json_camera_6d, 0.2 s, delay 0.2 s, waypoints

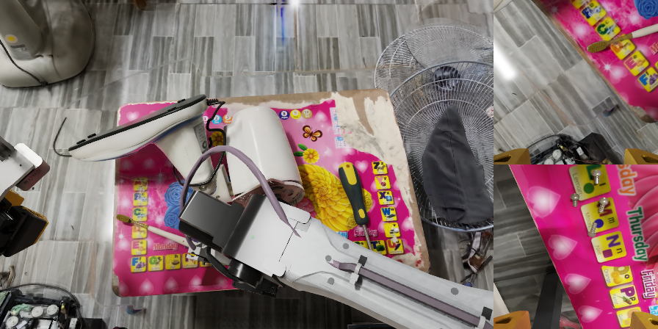R 27 155 601, 5 34 94, 24 -92 32, 45. L -303 64 514, 21 6 98, 80 56 -21, 40. Camera 739, 0 -33 -94
{"right": {"position": [0.027, 0.155, 0.601], "rotation": [-0.971, -0.206, 0.125, 0.236, -0.917, 0.321], "gripper": 0.045}, "left": {"position": [-0.303, 0.064, 0.514], "rotation": [0.562, -0.824, -0.067, 0.800, 0.563, -0.210], "gripper": 0.040}}

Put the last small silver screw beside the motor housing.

{"right": {"position": [0.022, 0.147, 0.591], "rotation": [-0.973, -0.210, 0.092, 0.229, -0.919, 0.320], "gripper": 0.045}, "left": {"position": [-0.303, 0.064, 0.513], "rotation": [0.564, -0.823, -0.068, 0.798, 0.565, -0.209], "gripper": 0.040}}
